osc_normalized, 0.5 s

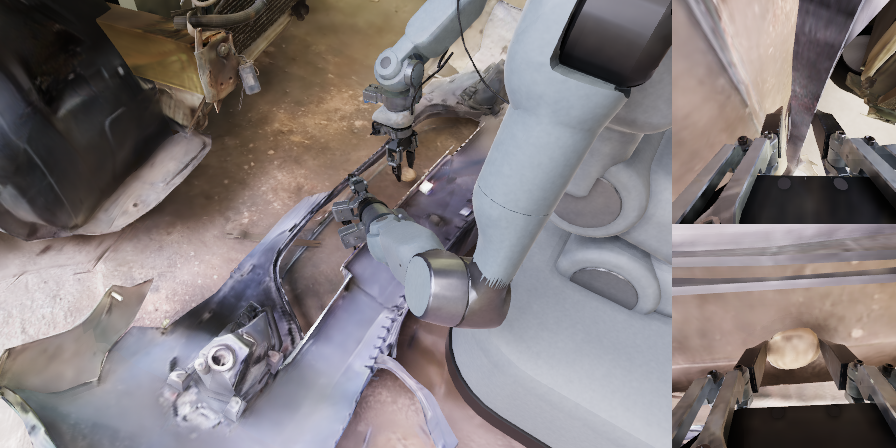R 347 -193 39, -20 0 -98, -6 -100 2, 54. L 426 -60 74, 72 -61 -33, 41 -2 91, 27. Camera -46 689 954, 37 -53 -76, -82 -57 0

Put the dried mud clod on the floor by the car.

[0.272, -0.159, 0.560, -0.319, -0.218, -0.262, 0.08, 0.000, 0.000, 0.000, 0.000, 0.000, 0.000, 1.00]
